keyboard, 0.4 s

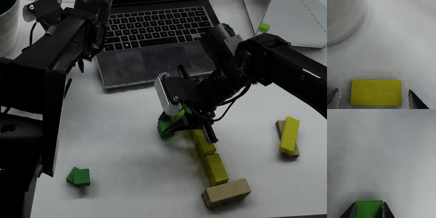R 135 672 417, -59 78 -20, -31 1 95, 27. L -106 677 564, -43 78 46, 74 0 68, 71. Camera 708, 16 82 55, 98 -19 0

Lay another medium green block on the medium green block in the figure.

R> d2 f4 w1 x11 L> a3 f8 w2
